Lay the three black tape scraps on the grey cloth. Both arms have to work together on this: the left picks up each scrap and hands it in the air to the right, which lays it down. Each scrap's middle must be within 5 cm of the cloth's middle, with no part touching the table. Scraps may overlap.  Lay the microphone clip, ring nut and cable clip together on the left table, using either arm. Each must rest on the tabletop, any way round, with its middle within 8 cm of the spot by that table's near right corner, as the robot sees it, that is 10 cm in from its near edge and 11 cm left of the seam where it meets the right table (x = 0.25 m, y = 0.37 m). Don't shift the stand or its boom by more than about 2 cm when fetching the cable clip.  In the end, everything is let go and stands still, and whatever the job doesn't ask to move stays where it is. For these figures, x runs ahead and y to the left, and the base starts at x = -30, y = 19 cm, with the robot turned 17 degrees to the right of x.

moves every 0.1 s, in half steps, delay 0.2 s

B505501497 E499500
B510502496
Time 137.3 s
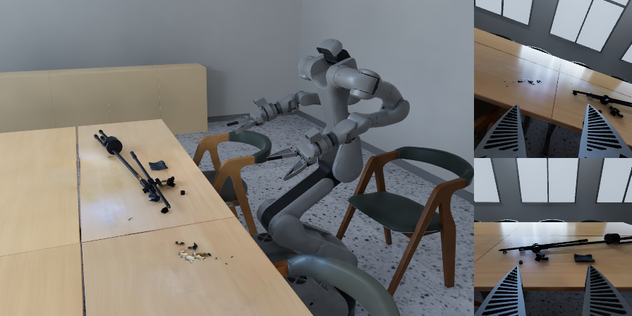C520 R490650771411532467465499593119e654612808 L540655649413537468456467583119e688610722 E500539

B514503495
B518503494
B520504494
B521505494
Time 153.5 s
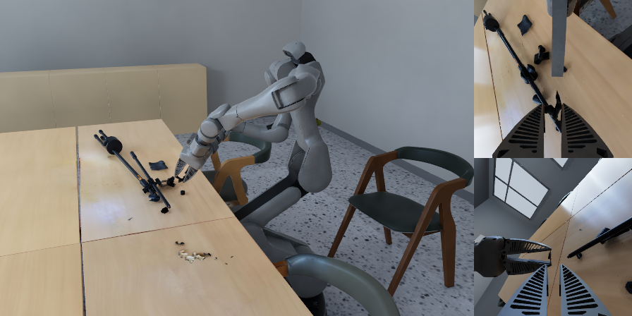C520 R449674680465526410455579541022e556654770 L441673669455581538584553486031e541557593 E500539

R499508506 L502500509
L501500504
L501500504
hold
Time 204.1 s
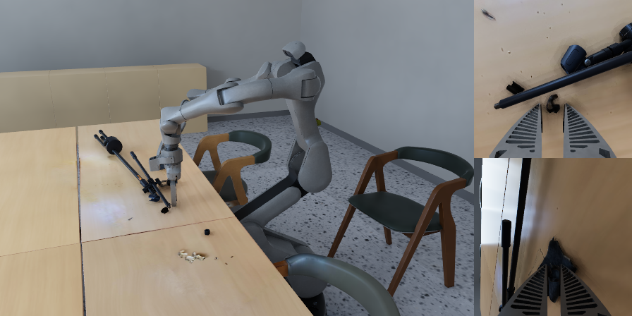C520 R397701791458571444543570556020e497615814 L436704672501600501486499599041e495571647 E500539

L499504498498500501495
L499502498498500501495
L496500499500500500495
L496500499500500500495
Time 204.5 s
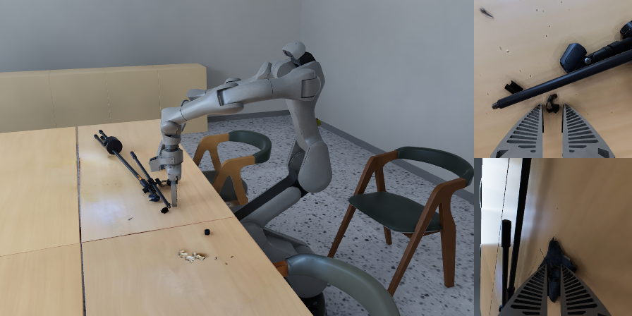C520 R397701791458571444543570556020e497615814 L436705672501600501487499599036e495572647 E500539

L500502500500500500495
L500502500500500500495
L499500498500500500495
L498500500500500500495
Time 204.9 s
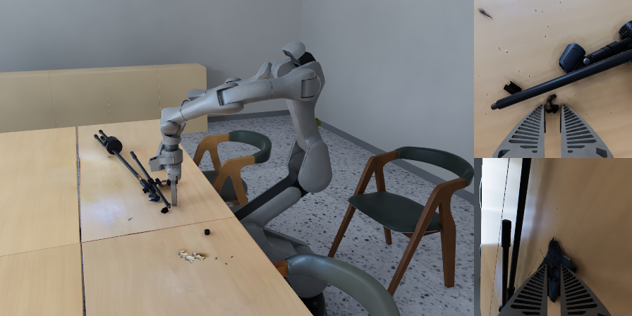C520 R397701791458571444543570556020e497615814 L436705672501600501487499599028e495572647 E500539

L499500498500500500495
L500500498500500500495
L500500498500500500495
L500500500500500500495
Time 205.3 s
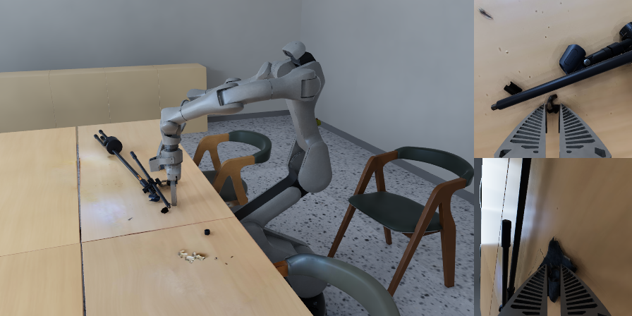C520 R397701791458571444543570556020e497615814 L436705672501600501486499599023e495572647 E500539

L500500500500500500495
L500500500500500500507
hold
hold
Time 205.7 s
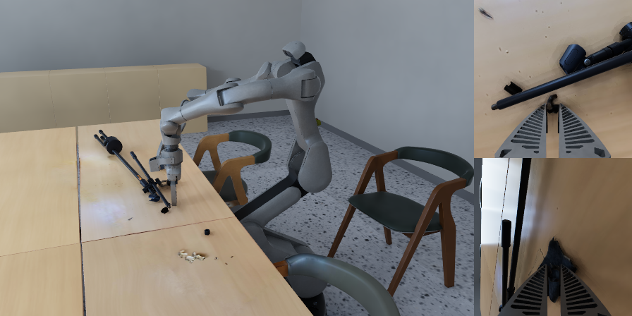C520 R397701791458571444543570556020e497615814 L436705672501600501486499599021e495572647 E500539

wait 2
R505492505 L504484501
R508486510 L507470504
R516474520 L511444507501502502500
R525464526 L510426509501504502500
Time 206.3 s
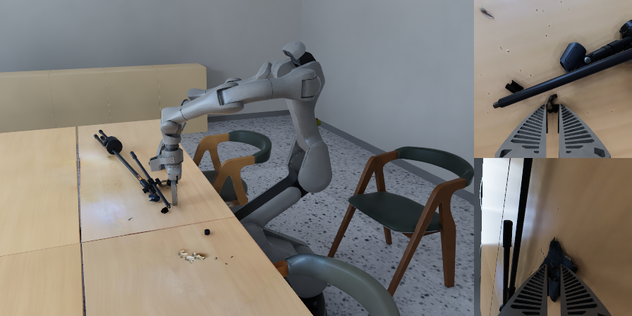C520 R396700791458571444543570556020e497615814 L436704672501600501487499599021e495571646 E500539

R530444519500498500500 L507430506498522510500
R535436510501496502500 L503444503495542519500
R554458453500488510500e610482581 L504458501496558526500
R570486403498484518500e633482582 L502464499496566528500
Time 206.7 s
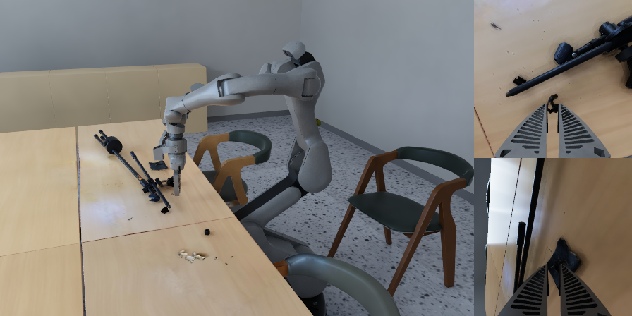C520 R398690794457570443542572555020e502614820 L439693673499600500495500600020e497562640 E500539

R589508375498480518500 L506468499496570528500
R597516358497478520500e610512532 L512470501494570527500
R604518348497476520500e597542508 L515470499494570527500
R604524356493478519500 L514470501494570525500
